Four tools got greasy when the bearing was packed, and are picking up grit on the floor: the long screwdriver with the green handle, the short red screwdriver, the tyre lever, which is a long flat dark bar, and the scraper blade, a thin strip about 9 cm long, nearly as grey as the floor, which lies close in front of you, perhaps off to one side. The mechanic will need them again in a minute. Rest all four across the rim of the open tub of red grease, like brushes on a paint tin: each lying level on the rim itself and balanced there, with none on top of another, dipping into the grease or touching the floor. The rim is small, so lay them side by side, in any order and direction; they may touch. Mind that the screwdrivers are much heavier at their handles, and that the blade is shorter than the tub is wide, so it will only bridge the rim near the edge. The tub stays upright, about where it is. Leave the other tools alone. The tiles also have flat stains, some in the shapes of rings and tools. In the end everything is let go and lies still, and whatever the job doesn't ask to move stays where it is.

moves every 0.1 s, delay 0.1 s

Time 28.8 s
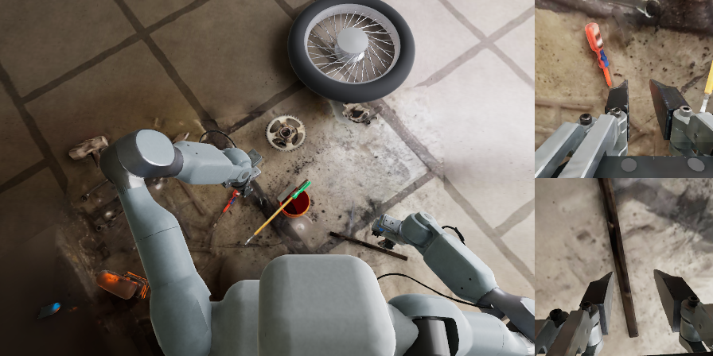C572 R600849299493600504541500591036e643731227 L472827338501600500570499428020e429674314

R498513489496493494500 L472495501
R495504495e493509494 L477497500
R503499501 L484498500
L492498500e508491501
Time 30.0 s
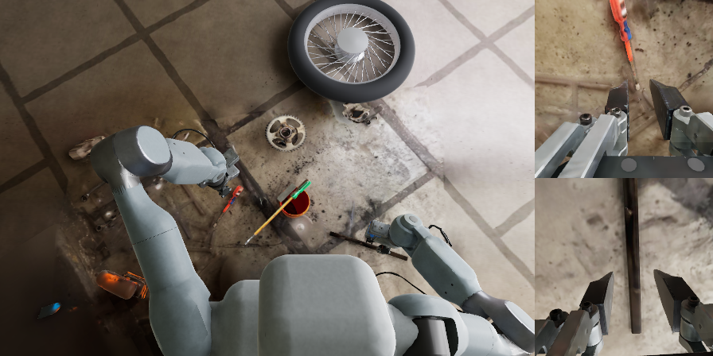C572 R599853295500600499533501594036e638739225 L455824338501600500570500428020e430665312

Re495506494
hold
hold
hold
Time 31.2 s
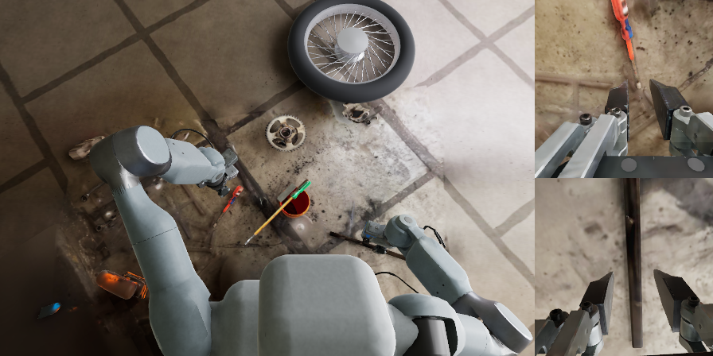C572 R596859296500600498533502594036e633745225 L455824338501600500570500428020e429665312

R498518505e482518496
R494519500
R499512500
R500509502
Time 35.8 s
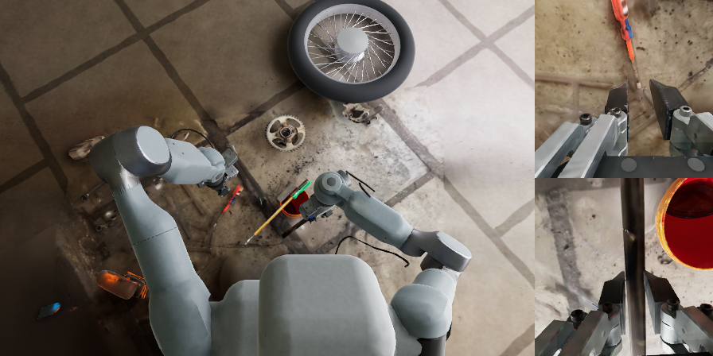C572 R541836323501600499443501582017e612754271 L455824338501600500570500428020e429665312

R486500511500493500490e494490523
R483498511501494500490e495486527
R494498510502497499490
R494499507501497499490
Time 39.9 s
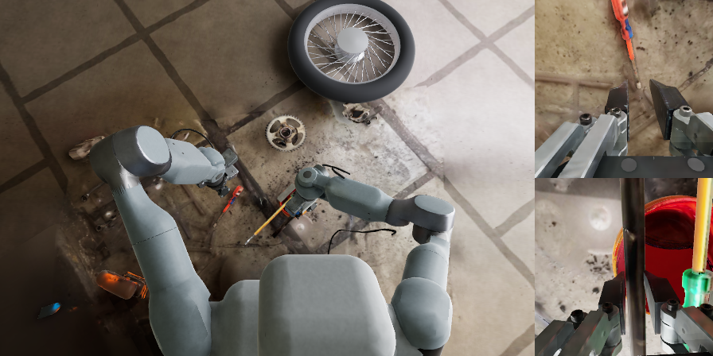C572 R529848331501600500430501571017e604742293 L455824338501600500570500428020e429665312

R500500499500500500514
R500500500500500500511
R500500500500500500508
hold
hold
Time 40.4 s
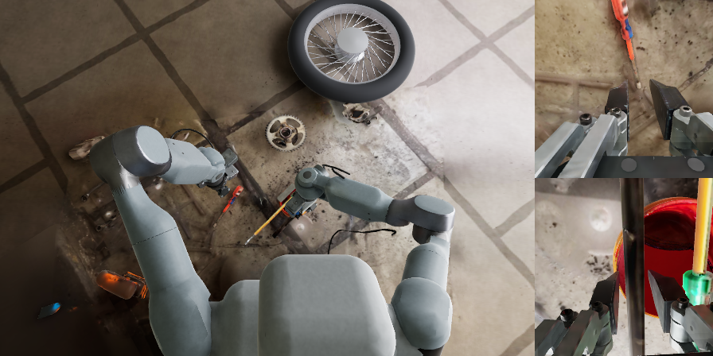C572 R529848330501600500430501571027e604741293 L455824338501600500570500428020e430665312

hold
R500485500 L501511503500498500513
R500470500 L502522505500496500513
R505463502 L502524504500496500508
R512465500 L502521504500497500500
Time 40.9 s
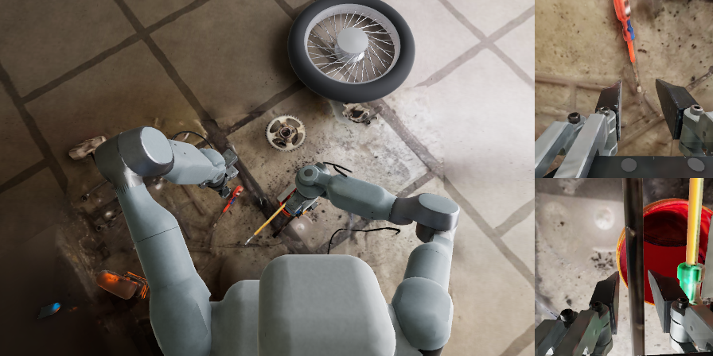C572 R529841330501600499430501571027e606739294 L455829339501600500572500431031e430669314

R515470499e519476504 L502518504500498500500
R517478499e519476503 L503522503501497500500
R523484501 L503526504501496500500
R527490498 L502528501500496500500
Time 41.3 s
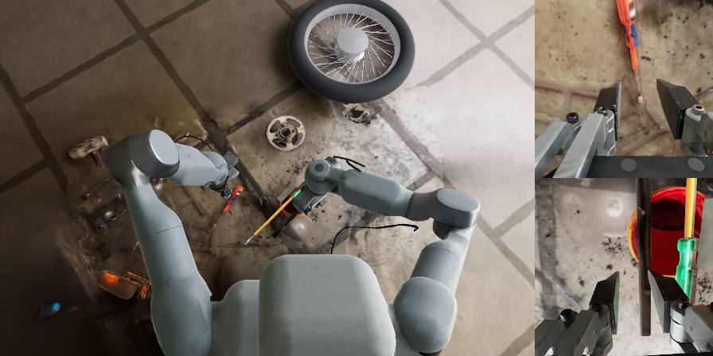C572 R536830330500600500430501571027e614730294 L455838340501600501575500434031e431677316

R526492497 L502528503500496500500
R526494498 L502528503500496500500
R526495499e519482492 L502528504500496500500
R526496499e518481493 L502528504500496500500e499530499
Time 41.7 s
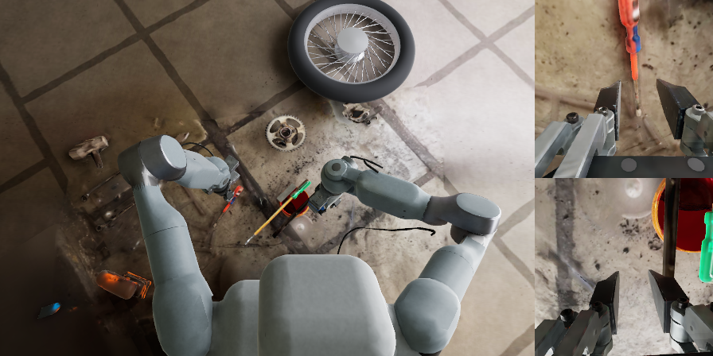C572 R548827329500600499430501571027e623726290 L455849341500600500579500439031e433688317

R528496499 L503528504500496500500e497531498
R528496497 L502528503500495500500
R527496497 L501528503500495500500
R527497498 L501517502
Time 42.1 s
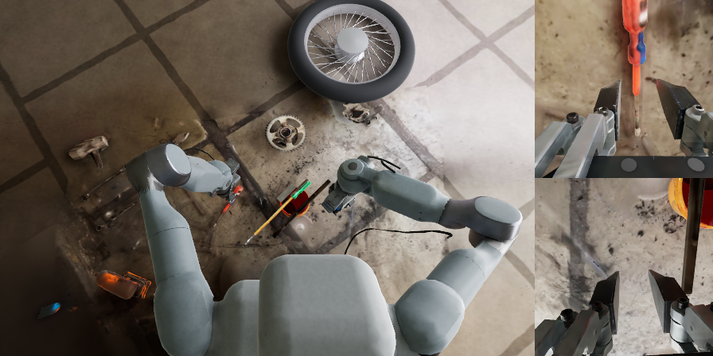C572 R559825329501600500430501571027e630720285 L456861342500600500583500444031e433699317

R527496498 L502505501
R527496498 L503500502
R526496498 L503500502
R526496498 L503500501
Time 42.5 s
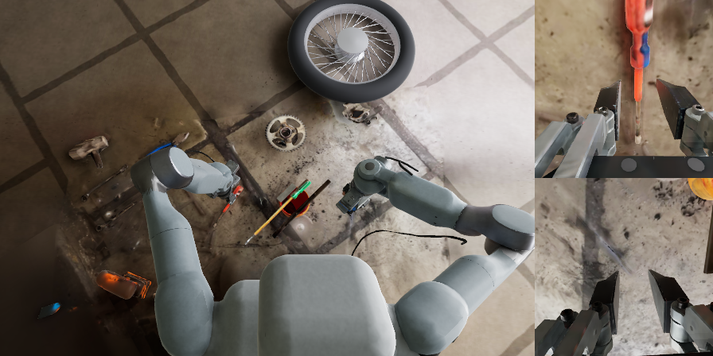C572 R570824328501600499430501571027e636716279 L455864342500600500584500445031e434703317

R527496499 L503500501
R525496499 L502500500
R521497499
R516497500
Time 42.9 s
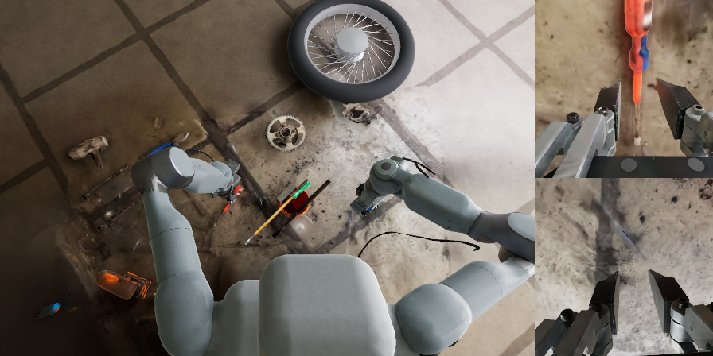C572 R581823327501600499430501571027e641712274 L456863342500600500584500445031e434703317

R509498501
R508498501
R508499500
R509499500
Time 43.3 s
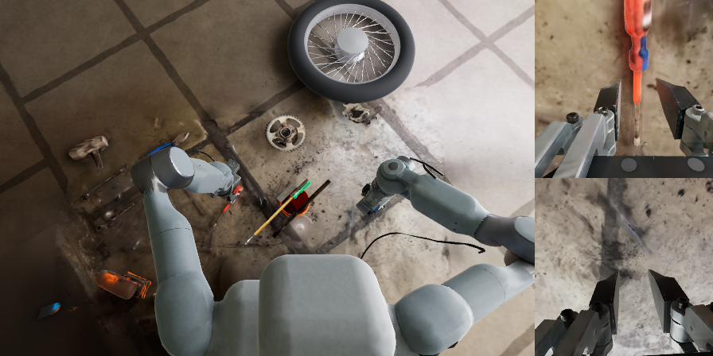C572 R585822327501600499430501571027e643710271 L456863342500600500584500445031e434703317

R508498501
R509498501
R508499501
R508499500
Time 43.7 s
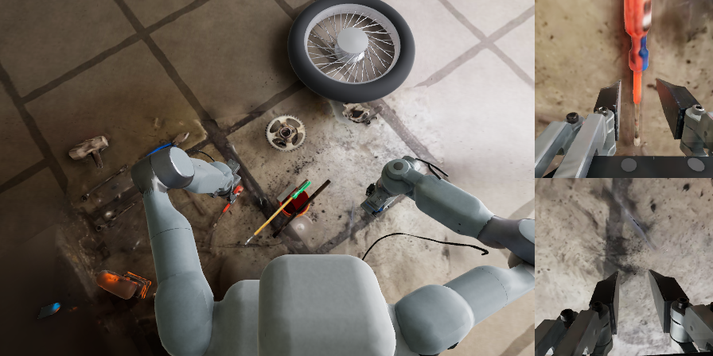C572 R588822327501600499430501571027e644709269 L456863342500600500584500445031e434703317

R505499501
R502499501
hold
hold
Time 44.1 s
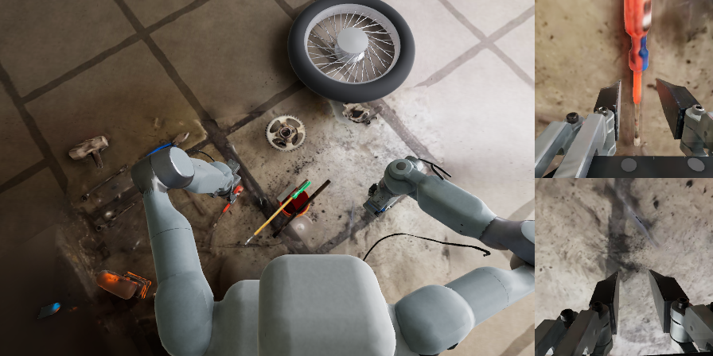C572 R590822327501600499430501571027e644709269 L456863342500600500584500445031e434703317

L495507493500498500500
L491513488500496500500
L488515485500495501500
L492509491500497501500
L497508496
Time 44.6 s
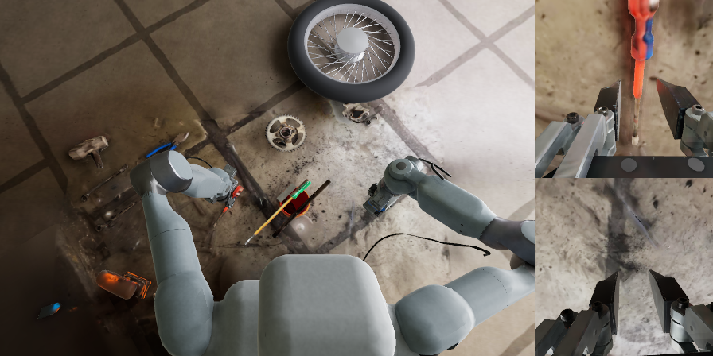C572 R590822327501600500430501571027e644709269 L454868338500600501586500450031e433706316

L498510499500499500500
L498511498e496512496
L499509499500499499500e495510496
L498508500
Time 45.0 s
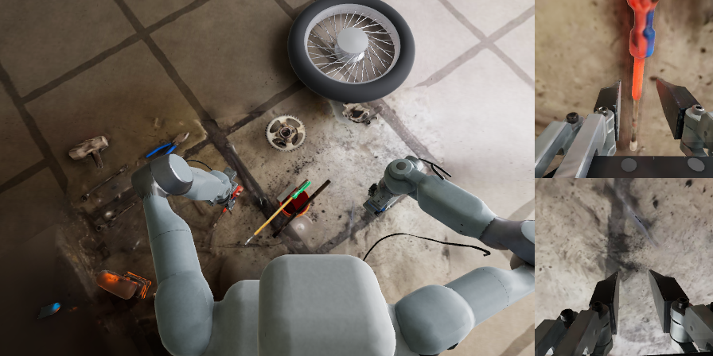C572 R590822327501600500430501571027e644709269 L454871337500600500587500450031e432710315

L497507500
L499507500
L500506500
L500504500
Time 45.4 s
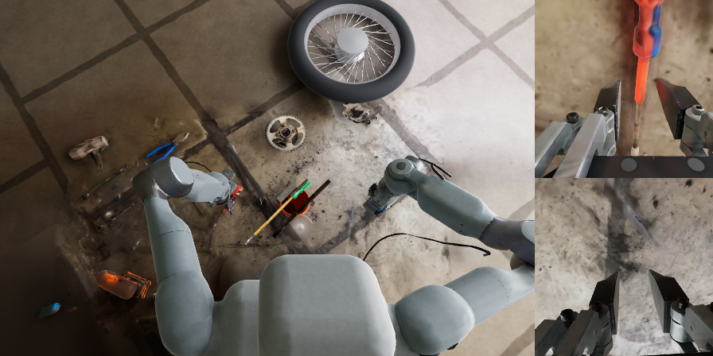C572 R590822327501600500430501571027e644709269 L453874337501600500587500451031e432712314

hold
hold
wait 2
L500485500
L500470500
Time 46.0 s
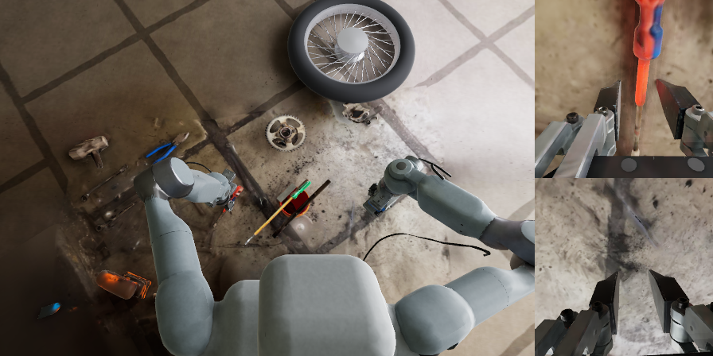C572 R590822327501600500430501571027e644709269 L453874337501600500587499451031e432712314

L492469495501501501500
L484477485500503501500
L487490484e484489495
L494496494e490498496
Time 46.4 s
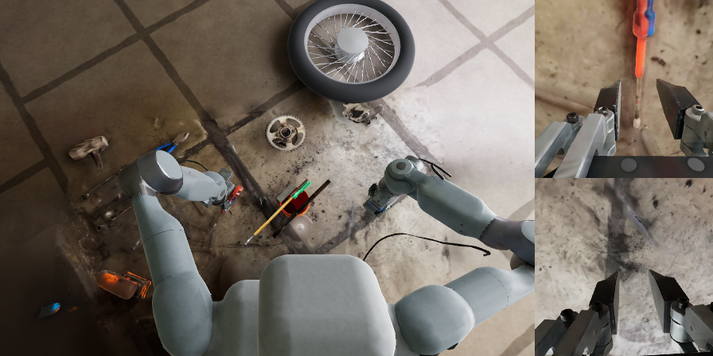C572 R590822327501600500430501571027e644709269 L450864334500600501586500449031e427703314

hold
hold
hold
hold
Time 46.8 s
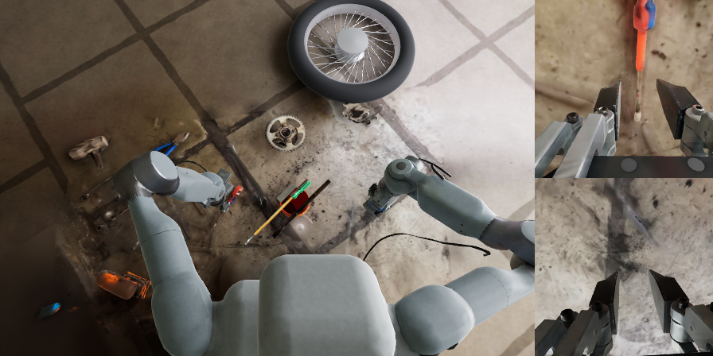C572 R590822327501600500430501571027e644709269 L450863334500600501586500449031e425702313

hold
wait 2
L509500509500501500500
L517500518500502500500
L516499516
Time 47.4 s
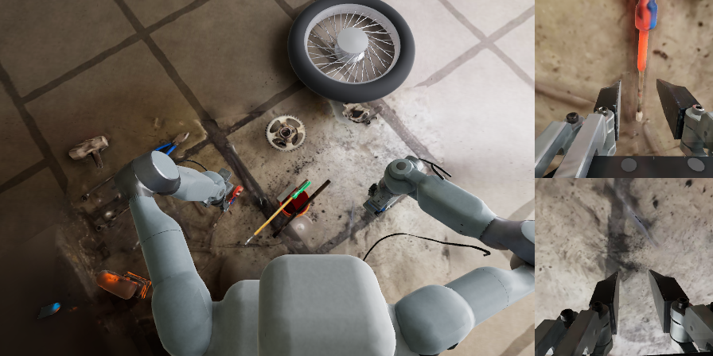C572 R590822327501600500430501571027e644709269 L451863335500600500585500448031e426703314

L508509509501502499500
L504517503
L504518503500502500500
L503510503
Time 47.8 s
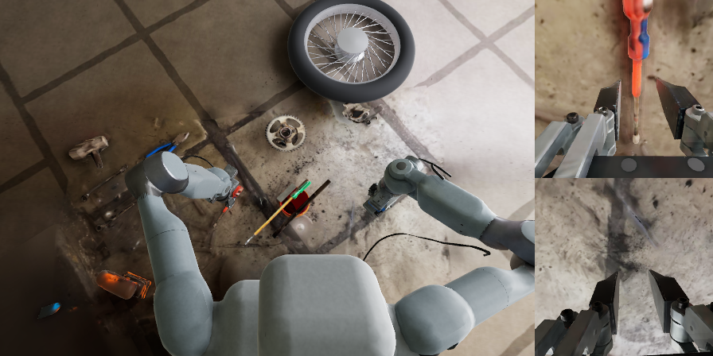C572 R590822327501600500430501571027e644709269 L454867339500600501584500446031e430706315

L501508503
L501509501
L502510500
L502508501
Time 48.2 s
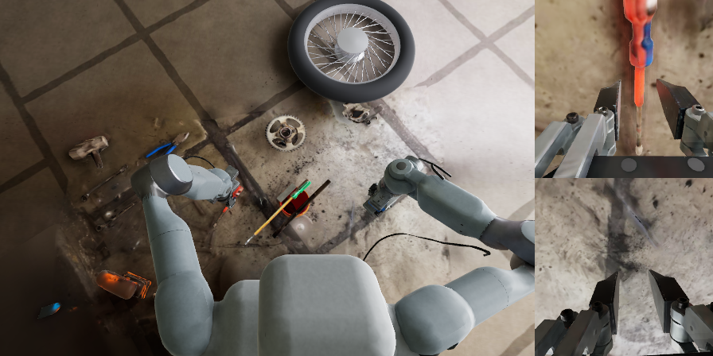C572 R590822327501600500430501571027e644709269 L454871339500600501584500445031e432710315

L502507501
L502506501
L503506500
L502506501
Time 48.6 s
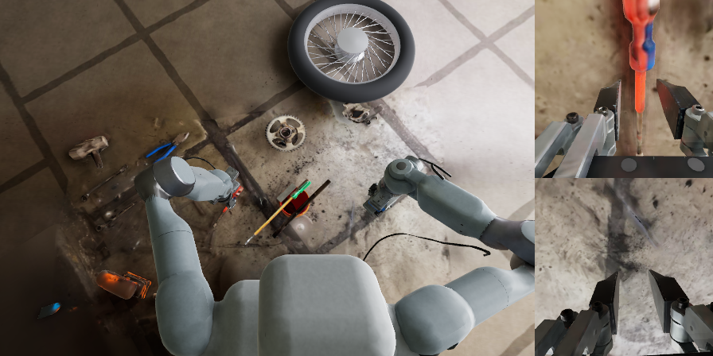C572 R590822327501600500430501571027e644709269 L454874339500600501584500445031e433712314

L502504501
L502501501
L502500501
L502500500
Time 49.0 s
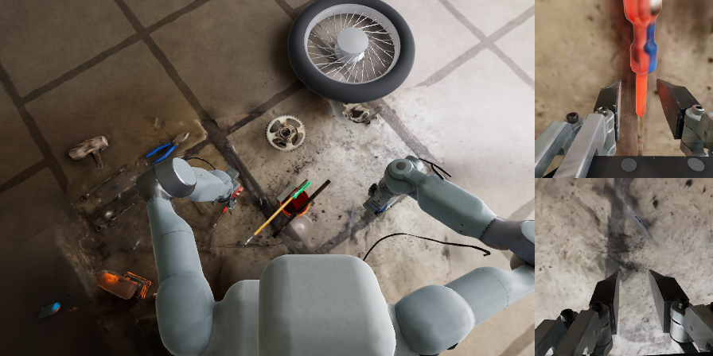C572 R590822327501600500430501571027e644709269 L454875339500600501584500445031e434714314

L503500500
L502500501
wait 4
L500485500
L500470500
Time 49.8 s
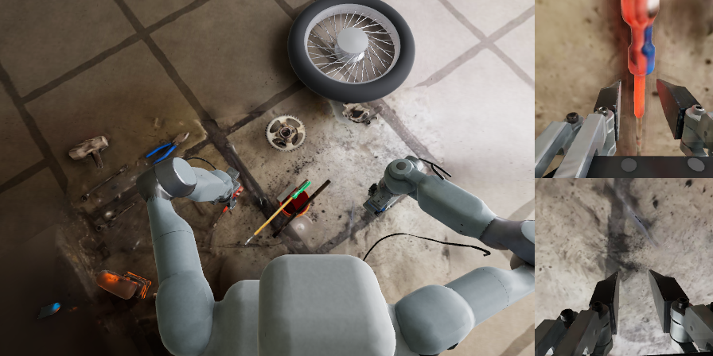C572 R590822327501600500430501571027e644709269 L455874339501600501583500445031e433712314

L493472495500498500500
L486481486499497501500
L486492484499497501500
L492496491e488496496
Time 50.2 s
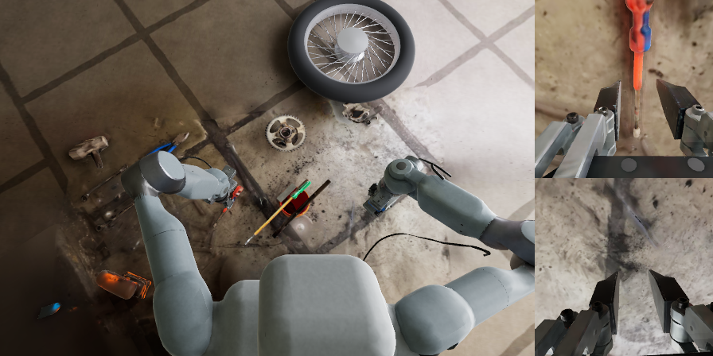C572 R590822327501600500430501571027e644709269 L453865337500600501585500447031e428704314

L493497494
L494497494499499500500
L495498496
L496499498
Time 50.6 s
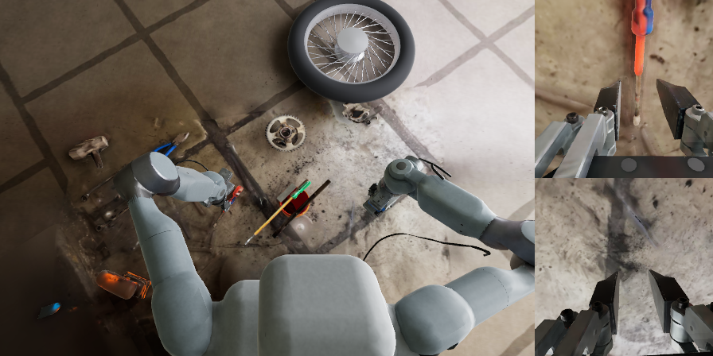C572 R590822327501600500430501571027e644709269 L451864334501600501586500448031e425703313

L497499498
L497499499
L497500499
L497500499
L497500499
L498500499
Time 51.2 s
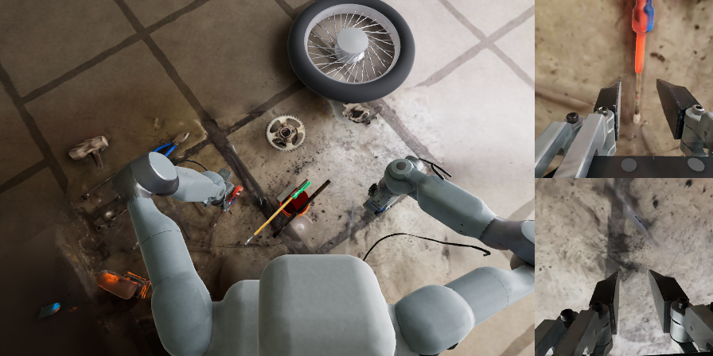C572 R590822327501600500430501571027e644709269 L450864334501600500586500449031e424703313

hold
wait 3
L508500509
L516500518501502500500
L516500516
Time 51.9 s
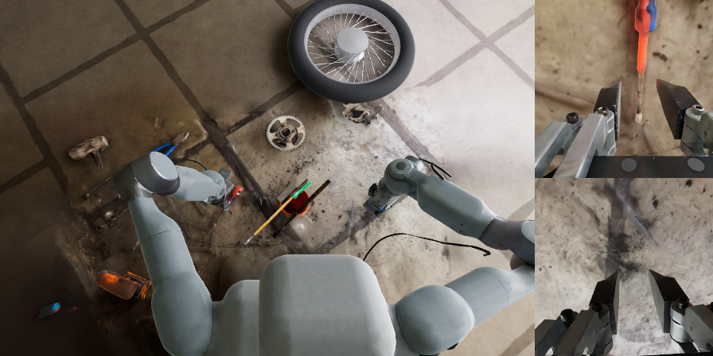C572 R590822327501600500430501571027e644709269 L451863336500600500585500448031e425703313

L509509506500502500500
L504517501
L505518502499502500500
L503511502
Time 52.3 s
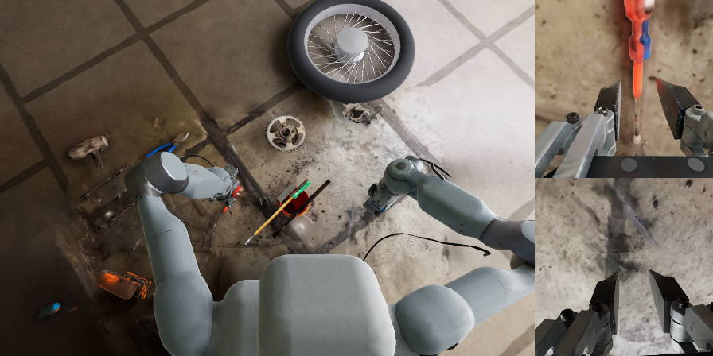C572 R590822327501600500430501571027e644709269 L454867339500600501584501446031e430707314

L503509502
L503509500
L503509499
L503508500
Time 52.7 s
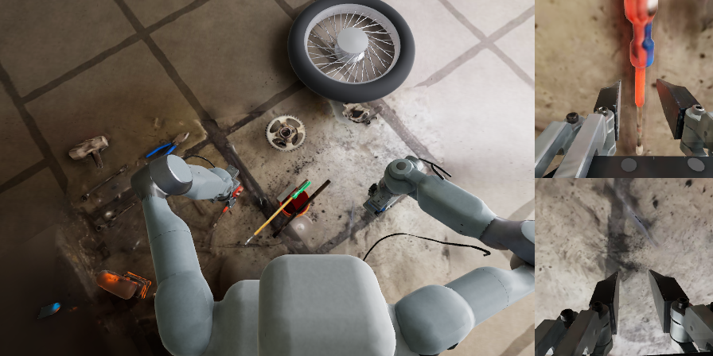C572 R590822327501600500430501571027e644709269 L454871339499600500584501445031e432710314

L503508501
L504506500
L503505500
L504506500
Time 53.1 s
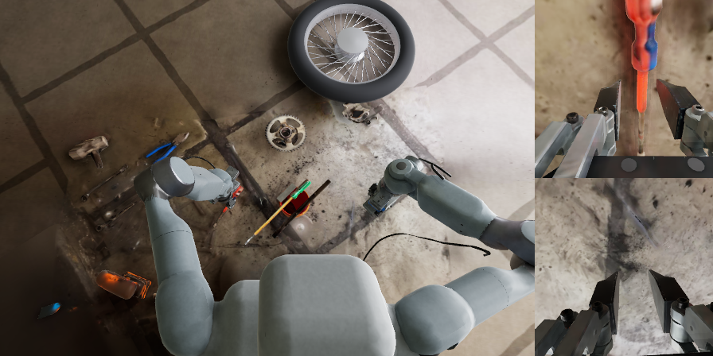C572 R590822327501600500430501571027e644709269 L454873340499600500584501445031e433713314

L504505500
L504502500
L504500500
L504500500
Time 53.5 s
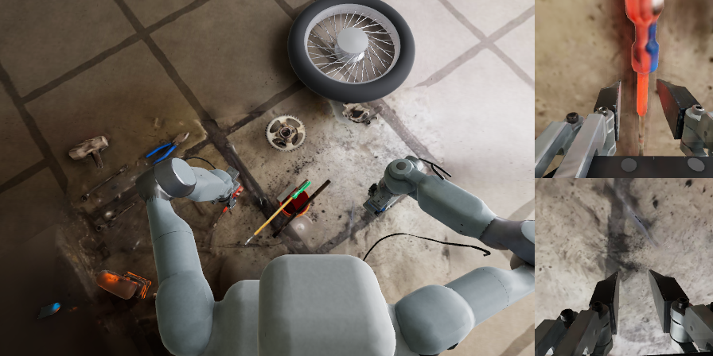C572 R590822327501600500430501571027e644709269 L454875339499600500584501445031e433714314

L503500501
L503501500
L503500500
hold
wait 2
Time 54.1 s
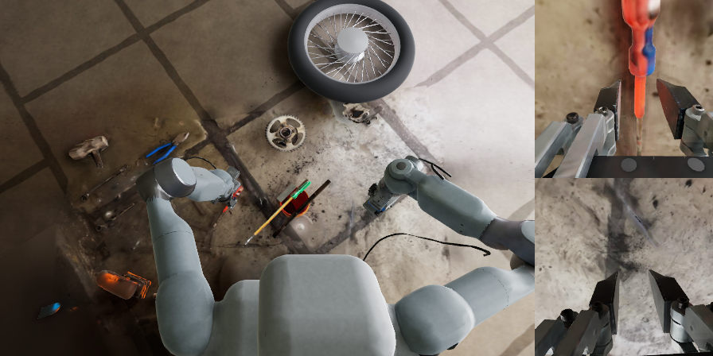C572 R590822327501600500430501571027e644709269 L455875340500600500584500445031e433713314

hold
L500485500
L500470500
L490470494501498500500
L481477483500495500500
L485490481499496500500
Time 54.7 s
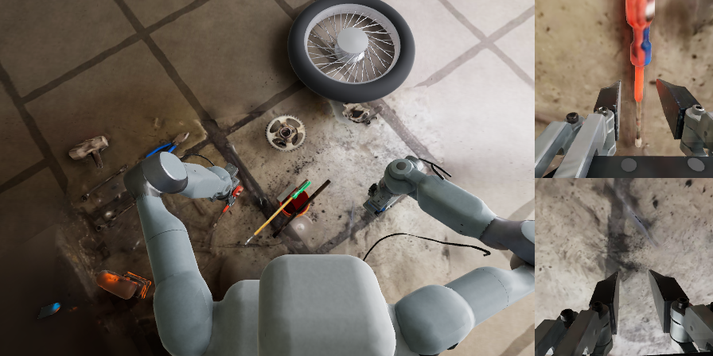C572 R590822327501600500430501571027e644709269 L453865339500600501585501447031e429706314

L495497494
L500499500
hold
hold
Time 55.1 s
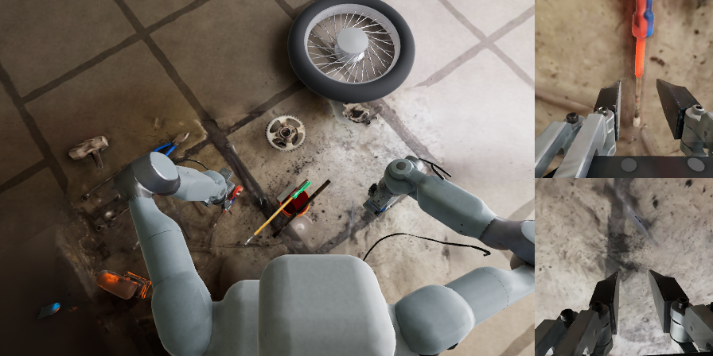C572 R590822327501600500430501571027e644709269 L451864335500600501586500449031e425704313

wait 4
L505507506500502500500
L510513511500503500500
L512514510499503500500
L508509507
L504509504
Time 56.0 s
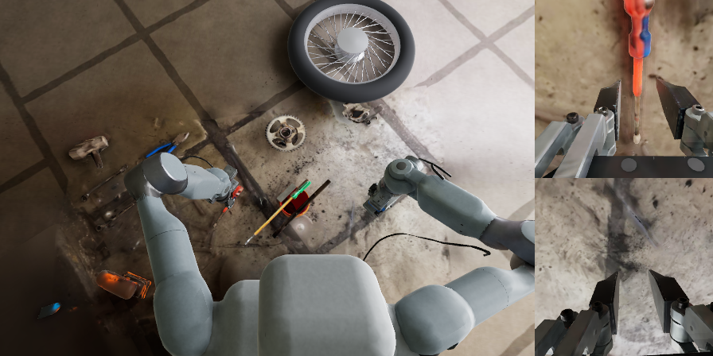C572 R590822327501600500430501571027e644709269 L454867339500600500584500446031e429707314

L502511501
L503511499500501500500
L503509501
L503508501
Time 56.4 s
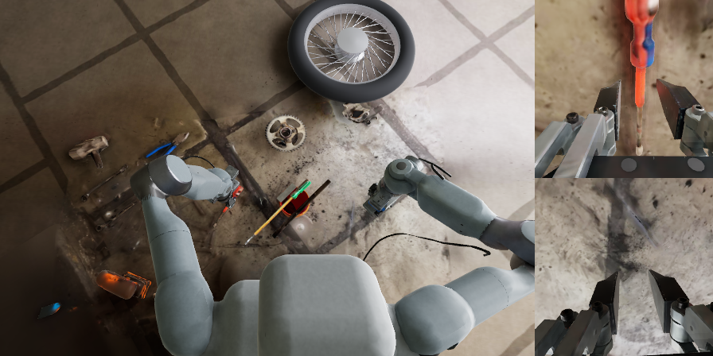C572 R590822327501600500430501571027e644709269 L454871340500600501584500445031e431711314

L502508500
L503508500
L503507499
L503504500
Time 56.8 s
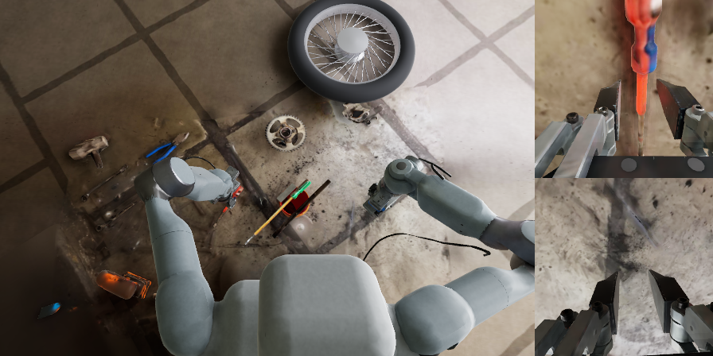C572 R590822327501600500430501571027e644709269 L454874340500600501584501445031e433713314

L502502500
L503501500
L503501499
L503501498
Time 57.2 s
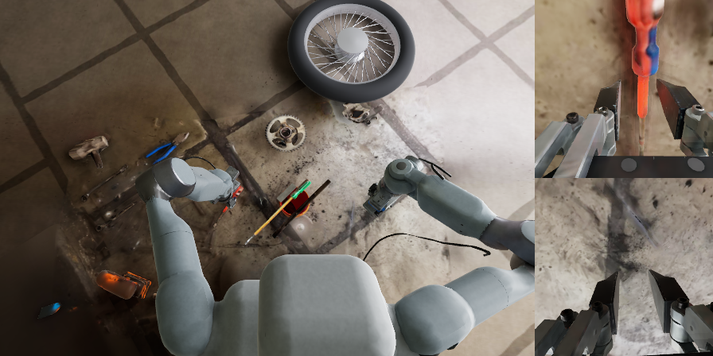C572 R590822327501600500430501571027e644709269 L454874340500600501584501445031e433714314

L503501499
L502501499
hold
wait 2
L500500500500501500469
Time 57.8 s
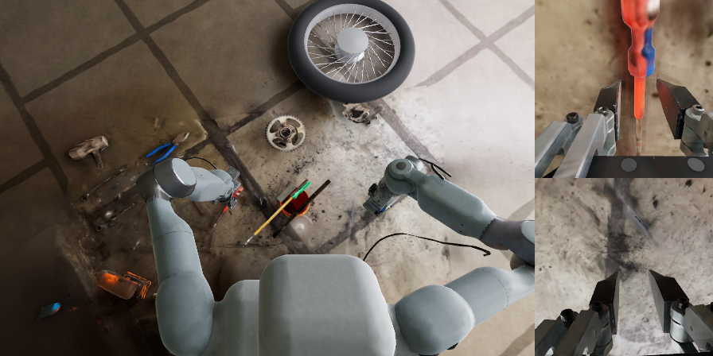C572 R590822327501600500430501571027e644709269 L455875340500600501584500445031e433714314

L500500500500501500469
L500500500500500500480
L499500500500500500492
L499500500500500500492
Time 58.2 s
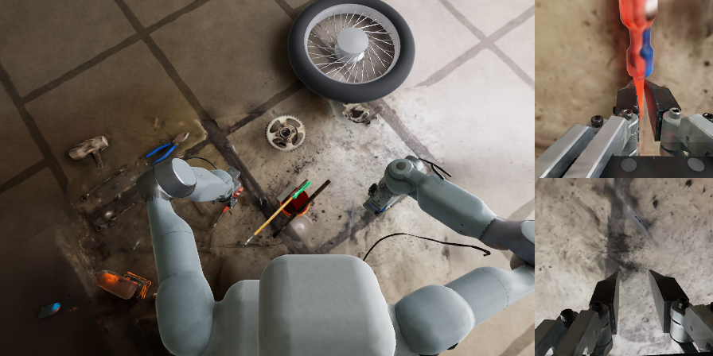C572 R590822327501600500430501571027e644709269 L455875340500600501583500445009e433713314

L499500500500500500492
L499485500
L499470500
L518463500500502500492
L537465496500504500492
L550467491500505499492
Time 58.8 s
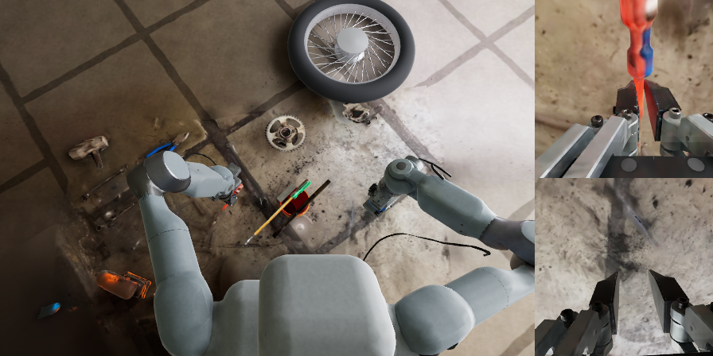C572 R590822327501600500430501571027e644709269 L458864340499600501583501444009e431705315

L549467492500505499492e507480505
L547467493500505499492e508482504
L548466494500505499492
L548466494500505499492
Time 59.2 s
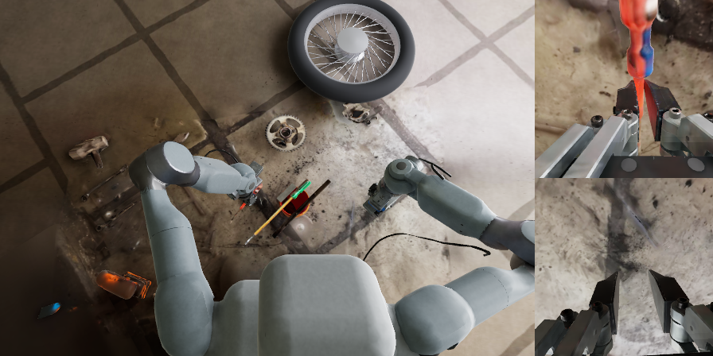C572 R590822327501600500430501571027e644709269 L477851337500600501579501438009e436697318

L548467494500505499492
L542472495500505500492
L537476496500504500492
L530482497500503500492e510495502
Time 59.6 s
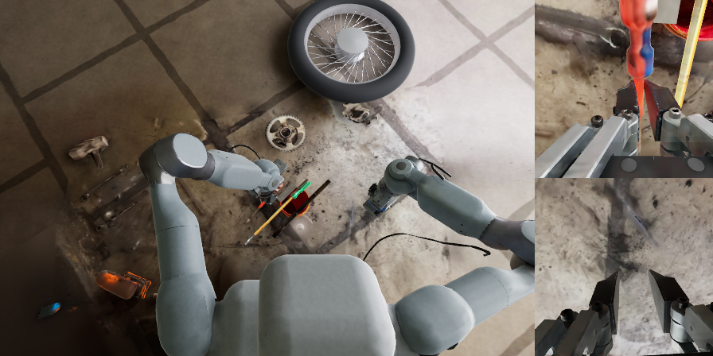C572 R590822327501600500430501571027e644709269 L495839335500600500575500434009e443690320

L528486498500503499492e508499501
L529492497500503499492
L529497496
L526502497500502500492
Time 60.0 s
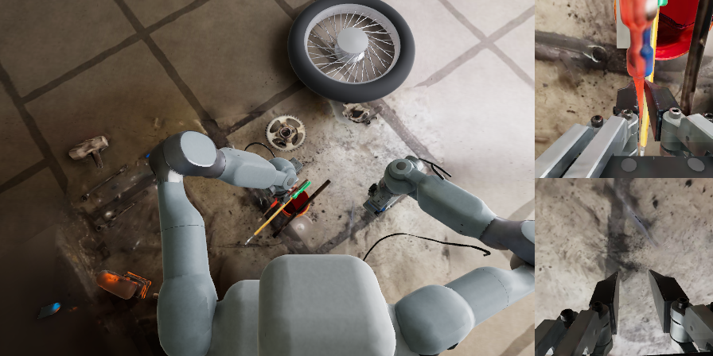C572 R590822327501600500430501571027e644709269 L507835334500600500572500431009e449690321

L521504498
L517504498500502500492e506513500
L510502499e500510500
L509502499
